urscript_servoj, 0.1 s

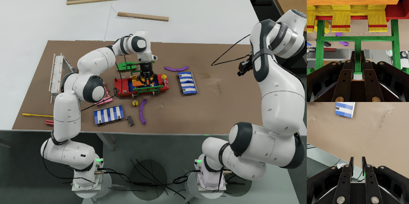R joints -23 -21 1 -111 10 82 -42, 389 -478 349, -6 20 -98, 37 -90 -21, 19. L joints -13 43 -25 -72 -16 74 -44, 437 11 112, -74 -12 -66, 15 -99 1, 12. Camera -189 -7 1126, 46 -1 -89, 0 -100 2
servoj([-0.3962, -0.3665, 0.0217, -1.9359, 0.1764, 1.4307, -0.7396]) # right
rq_move(199) # right
servoj([-0.2267, 0.7459, -0.4407, -1.2485, -0.2766, 1.2986, -0.7607]) # left
rq_move(220) # left

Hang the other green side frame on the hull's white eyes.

rq_move(200) # right
servoj([-0.2188, 0.7294, -0.4399, -1.2754, -0.2776, 1.3019, -0.7546]) # left
rq_move(255) # left
